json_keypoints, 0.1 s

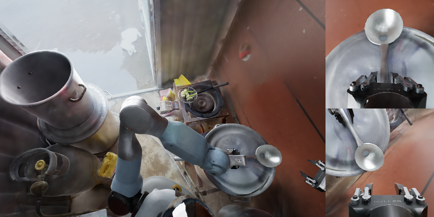R 435 -373 475, 52 4 -85, 85 -2 52, 50. L 406 -187 305, 47 -50 -73, -84 -49 -21, 29. Camera 92 92 1155, 39 21 -90, 48 -88 0
{"right": {"points": [372.2, -378.3, 576.7, 405.3, -372.2, 456.3, 465.0, -373.9, 493.0]}, "left": {"points": [349.1, -127.6, 392.3, 385.2, -199.4, 299.9, 426.6, -175.1, 310.2]}}

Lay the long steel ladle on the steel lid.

{"right": {"points": [372.2, -378.5, 576.6, 405.2, -372.3, 456.1, 465.2, -374.0, 493.0]}, "left": {"points": [349.1, -126.6, 392.8, 384.4, -198.4, 299.9, 426.9, -173.5, 310.4]}}
